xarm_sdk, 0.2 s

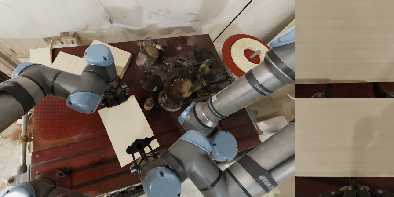R 25 -42 115, 12 3 -99, 24 -97 0, 0. L 310 27 108, -12 -3 -99, -23 97 0, 67. Camera 83 -1 748, 30 -19 -93, -24 -96 12
right.set_servo_cartesian([25.3, -42.2, 114.8, 180.0, -7.1, 13.6])
right.set_gripper_position(4)
left.set_servo_cartesian([310.2, 27.5, 107.9, -180.0, -7.0, -166.5])
left.set_gripper_position(647)

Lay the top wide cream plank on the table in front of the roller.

right.set_servo_cartesian([7.8, -42.1, 100.6, 180.1, -7.7, 11.5])
left.set_servo_cartesian([285.6, 18.0, 93.7, -180.2, -7.5, -168.5])
left.set_gripper_position(642)
